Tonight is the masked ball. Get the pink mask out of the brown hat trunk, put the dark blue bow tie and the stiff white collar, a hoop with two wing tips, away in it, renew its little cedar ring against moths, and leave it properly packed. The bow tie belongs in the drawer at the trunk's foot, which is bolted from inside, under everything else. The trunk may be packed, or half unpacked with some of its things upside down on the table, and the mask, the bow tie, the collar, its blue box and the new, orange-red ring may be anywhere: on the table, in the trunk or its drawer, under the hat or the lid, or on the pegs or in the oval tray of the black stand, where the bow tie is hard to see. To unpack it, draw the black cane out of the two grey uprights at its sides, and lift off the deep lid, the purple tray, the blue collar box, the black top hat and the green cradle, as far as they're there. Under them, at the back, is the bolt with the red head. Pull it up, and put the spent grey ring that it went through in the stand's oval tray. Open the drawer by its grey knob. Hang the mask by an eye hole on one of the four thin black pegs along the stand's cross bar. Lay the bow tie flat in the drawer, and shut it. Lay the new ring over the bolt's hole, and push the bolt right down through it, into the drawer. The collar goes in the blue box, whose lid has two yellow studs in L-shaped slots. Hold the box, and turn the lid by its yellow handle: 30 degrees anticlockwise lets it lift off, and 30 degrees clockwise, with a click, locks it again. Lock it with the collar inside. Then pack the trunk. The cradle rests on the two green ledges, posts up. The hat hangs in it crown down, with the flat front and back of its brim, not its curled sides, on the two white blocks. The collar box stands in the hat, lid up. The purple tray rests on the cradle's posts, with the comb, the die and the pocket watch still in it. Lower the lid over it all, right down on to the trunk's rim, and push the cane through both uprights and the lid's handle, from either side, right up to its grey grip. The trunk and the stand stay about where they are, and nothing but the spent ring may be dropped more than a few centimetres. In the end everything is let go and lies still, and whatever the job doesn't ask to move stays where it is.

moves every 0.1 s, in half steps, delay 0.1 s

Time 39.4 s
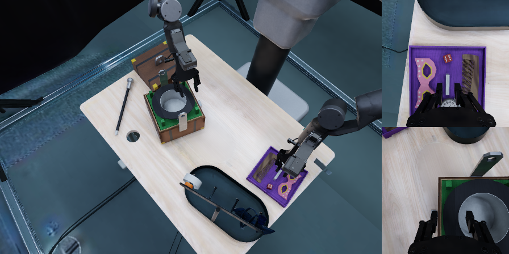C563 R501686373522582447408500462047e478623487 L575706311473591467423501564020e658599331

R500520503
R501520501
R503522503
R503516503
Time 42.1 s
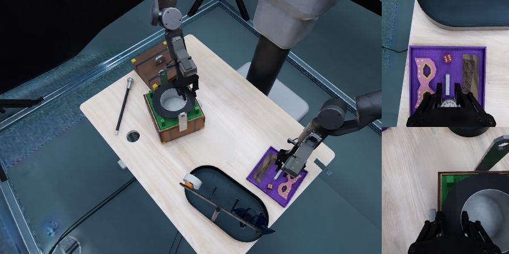C563 R502689374522582448408500462031e479624487 L575706311473591467423501564020e658599331

R499432496
R499424496
R499440496
R518450507499496501490
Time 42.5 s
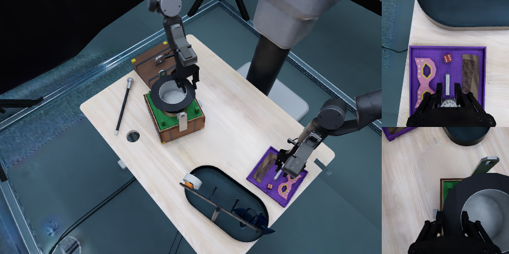C563 R502677373522582447408500462031e478621487 L575706311473591467423501564020e658599331

R540454522
R533462512
R540480519497494500490
R553492532500492500490e499488518
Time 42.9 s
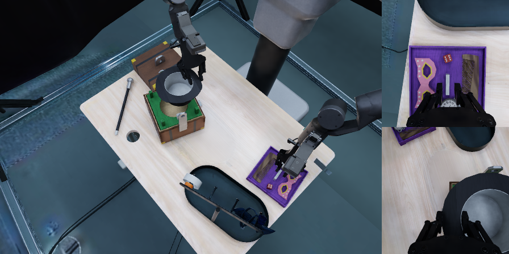C563 R508670377523582448409500459031e477619489 L575706311473591467423501564020e658599331

R567494540500490500490e499486521
R538496524500494500490
R531500534500490500490
R536506549500488500490
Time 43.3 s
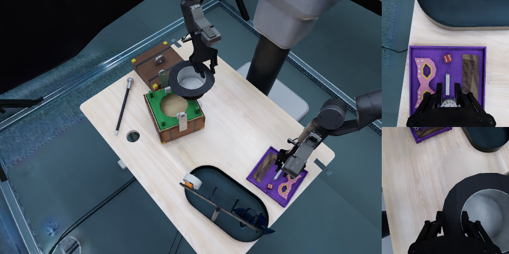C563 R519670385527582449412500453031e478617495 L575706311473591467423501564020e658599331

R542506555500486500490
R532512559500484500490
R522518566500482500490
R516522572501480499490e512460556
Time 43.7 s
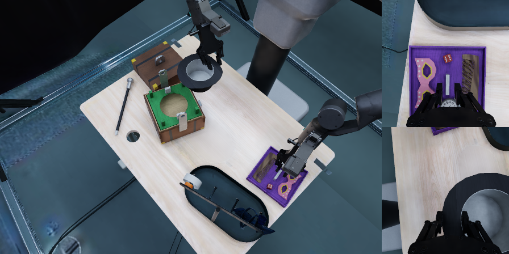C563 R525673397533582453418500443031e480612504 L575706311473591467423501564020e658599331

R512520571500480500490e516462555 L480490517501508501500
R508520572501482501490 L458480534503516503500
R509520573501482499490 L444474546504520504500
R506512545501488499490 L462484530503512503500
